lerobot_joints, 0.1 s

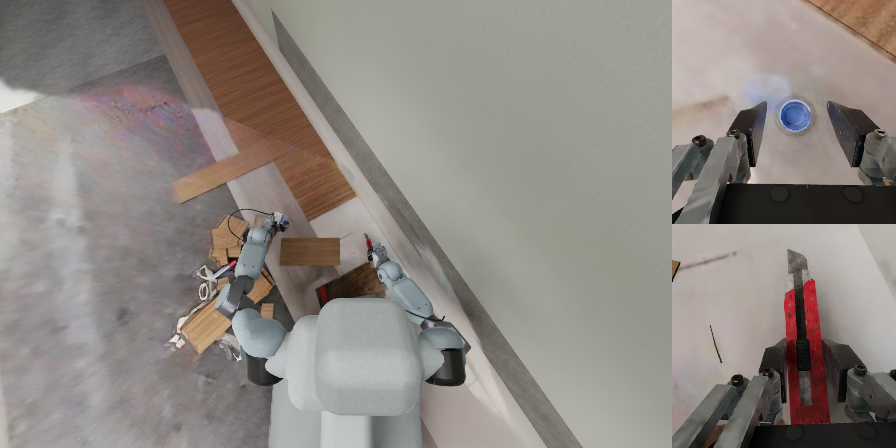R joints -62 67 -6 81 33 -30 15, 451 -140 41, 56 15 -81, 28 -96 1, 28. L joints 37 -58 7 -45 -30 19 19, 600 334 46, 57 -20 -80, -34 -94 0, 49. Camera 67 48 1481, 34 0 -94, 1 -100 0
{"right_j1.pos": -62.2, "right_j2.pos": 66.7, "right_j3.pos": -5.7, "right_j4.pos": 80.6, "right_j5.pos": 33.4, "right_j6.pos": -29.6, "right_j7.pos": 14.5, "right_grip.pos": 27, "left_j1.pos": 37.2, "left_j2.pos": -58.2, "left_j3.pos": 6.7, "left_j4.pos": -44.8, "left_j5.pos": -29.8, "left_j6.pos": 19.4, "left_j7.pos": 18.7, "left_grip.pos": 48}

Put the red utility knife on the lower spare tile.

{"right_j1.pos": -69.7, "right_j2.pos": 63.4, "right_j3.pos": -7.1, "right_j4.pos": 89.6, "right_j5.pos": 34.0, "right_j6.pos": -27.3, "right_j7.pos": 18.7, "right_grip.pos": 13, "left_j1.pos": 37.2, "left_j2.pos": -58.2, "left_j3.pos": 6.7, "left_j4.pos": -44.8, "left_j5.pos": -29.8, "left_j6.pos": 19.4, "left_j7.pos": 18.7, "left_grip.pos": 49}
